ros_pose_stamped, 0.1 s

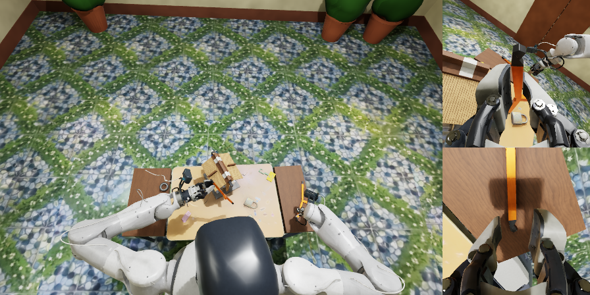R 306 -445 56, 24 -10 -97, -39 -92 0, 32. L 366 56 308, 40 -91 9, -80 -30 51, 11. Camera 40 28 1324, 46 -1 -89, 3 -100 2
right_pose: {position: {x: 0.3062, y: -0.4453, z: 0.0560}, orientation: {x: 0.971, y: -0.198, z: 0.129, w: 0.024}}
right_gripper: {position: 0.0320}
left_pose: {position: {x: 0.3655, y: 0.0559, z: 0.3079}, orientation: {x: 0.644, y: -0.206, z: 0.486, w: 0.554}}
left_gripper: {position: 0.0109}

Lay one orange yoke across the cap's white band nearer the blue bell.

right_pose: {position: {x: 0.3051, y: -0.4463, z: 0.0539}, orientation: {x: 0.972, y: -0.198, z: 0.127, w: 0.025}}
right_gripper: {position: 0.0323}
left_pose: {position: {x: 0.3755, y: 0.0502, z: 0.3135}, orientation: {x: 0.610, y: -0.072, z: 0.518, w: 0.595}}
left_gripper: {position: 0.0000}
